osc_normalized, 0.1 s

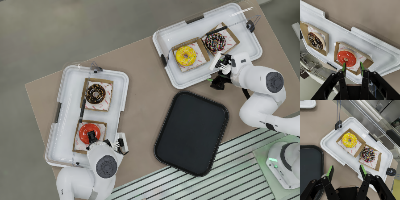R 472 -204 116, 51 20 -84, 63 -75 20, 88. L 386 390 62, 38 18 -91, -93 7 -37, 52. Camera 221 197 1299, 19 -8 -98, -38 -93 0

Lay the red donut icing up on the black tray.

[0.000, 0.000, 0.000, 0.000, 0.000, 0.000, -1.00, 0.018, 0.010, -0.042, 0.000, 0.000, 0.000, -0.17]
